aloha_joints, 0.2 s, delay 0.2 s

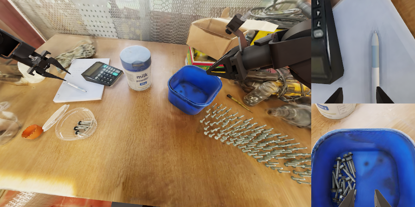R joints -58 57 54 -127 -78 -12 65, 495 -149 191, 41 52 -75, 78 -62 0, 20. L joints 75 -72 -77 84 -35 -67 51, 526 446 99, 15 -42 -90, -87 38 -32, 33. Torso joints 124. Base. Camera 218 26 410, 52 2 -85, 6 -100 1
[1.314, -1.259, -1.345, 1.463, -0.604, -1.164, 0.890, 0.33, -1.014, 0.993, 0.949, -2.220, -1.358, -0.208, 1.137, 0.20, 0.124, 0.000, 0.000, 0.000]

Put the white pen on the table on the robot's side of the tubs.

[1.326, -1.247, -1.357, 1.445, -0.623, -1.163, 0.905, 0.34, -1.014, 0.993, 0.949, -2.220, -1.358, -0.208, 1.137, 0.20, 0.124, 0.000, 0.000, 0.000]
